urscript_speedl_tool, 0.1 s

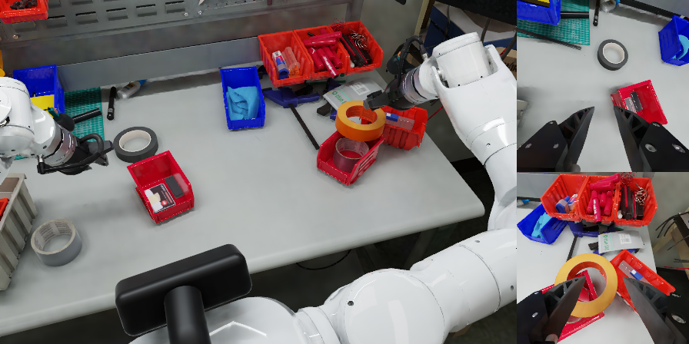R 286 679 849, -24 77 59, 92 -1 39, 55. L -335 701 649, 12 88 45, 95 -24 21, 29. Camera 828, 0 74 68, 100 0 0

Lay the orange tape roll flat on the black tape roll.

speedl(in_tool([-0.035, 0.048, -0.010, -0.05, -0.01, 0.07]), a=5) # right
rq_move(74) # right
speedl(in_tool([0.002, 0.003, -0.001, 0.00, 0.00, 0.00]), a=5) # left
rq_move(161) # left
